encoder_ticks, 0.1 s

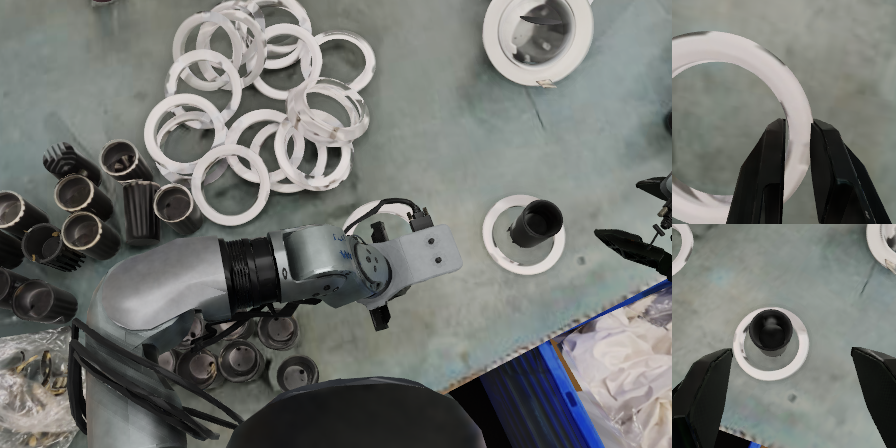R joints 10 -79 -29 -4 46 33 59, 256 -297 180, 54 44 -72, 62 -78 -1, 66. L joints -93 25 -85 1 -89 55 10, 231 -71 68, 8 -41 -91, -98 -19 0, 12. Camera 115 16 738, 27 -3 -96, -10 -99 0
2157,1154,1720,2004,2573,2422,2714,66,985,2328,1080,2059,1035,2668,2160,12

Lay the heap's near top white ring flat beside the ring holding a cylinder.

2157,1154,1720,2004,2573,2422,2714,66,984,2242,1069,2086,1013,2688,2204,0
